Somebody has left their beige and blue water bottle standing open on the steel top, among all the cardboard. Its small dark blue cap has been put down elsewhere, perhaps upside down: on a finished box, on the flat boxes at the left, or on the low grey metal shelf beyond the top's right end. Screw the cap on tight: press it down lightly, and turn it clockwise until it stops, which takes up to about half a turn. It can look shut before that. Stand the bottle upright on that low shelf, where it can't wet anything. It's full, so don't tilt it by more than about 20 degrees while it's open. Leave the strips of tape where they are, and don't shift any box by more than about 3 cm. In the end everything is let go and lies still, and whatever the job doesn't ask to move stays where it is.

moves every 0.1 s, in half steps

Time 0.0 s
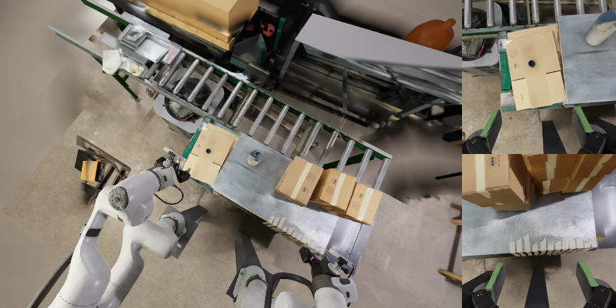C577 R590713195524589538585500447086e500667076 L440708289527586543585500447086e376667152

L506528512498510506480
L511554522496522512480
L513566528496526515482
L520580539493532518492
L525586543493536518500
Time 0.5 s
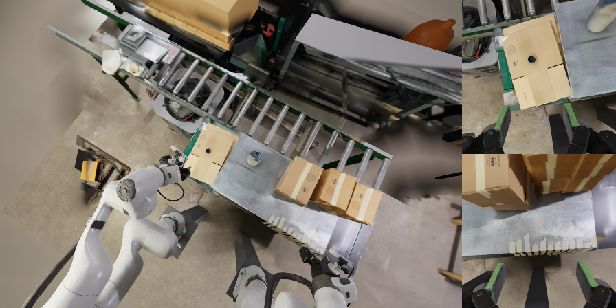C577 R590713195524589538585500447086e500667076 L441717292525589537578505437066e377662158

L525578543493534518500
L526582544493534518500
L525582546495536519500
L523572544496534517500
L522572546495534519500
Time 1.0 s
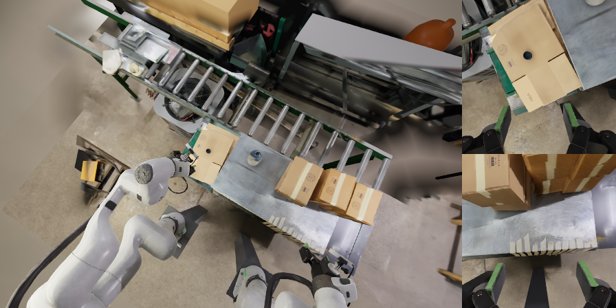C577 R590713195524589538585500447086e500667076 L444733297522593528562509422066e380651173

L524574550495536519500
L522568549495534519500
L523574552495534519500
L523578554494536521500
L521572550495532519500
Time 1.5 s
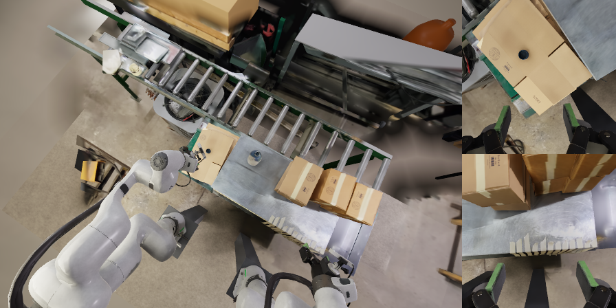C577 R590713195524589538585500447086e500667076 L447747303516597520544511411066e387643190

L521576553497534520500
L522580556495536522500
L520572552497534520500
L520578555497534520500
L520582555497536520500
